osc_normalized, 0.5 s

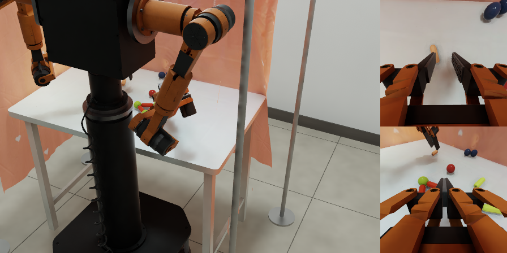R 400 66 67, 53 67 -52, 79 -62 0, 0. L 523 300 56, 44 13 -89, 17 -98 -6, 33. Camera -1054 -867 1056, 74 39 -55, 47 -88 0

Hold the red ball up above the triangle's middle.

[0.000, 0.000, 0.000, 0.000, 0.000, 0.000, 1.00, -0.003, 0.138, 0.060, -0.040, -0.172, 0.378, 0.12]
